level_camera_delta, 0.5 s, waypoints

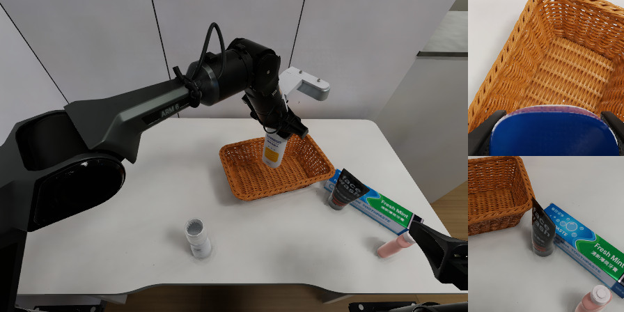R 312 283 110, -3 55 83, 100 1 3, 100. L 113 341 381, 37 86 34, 68 0 -74, 55. Camera 552, 1 76 65, 100 -1 0

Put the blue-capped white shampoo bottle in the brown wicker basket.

R500500500500500500496 L510579508502500500459
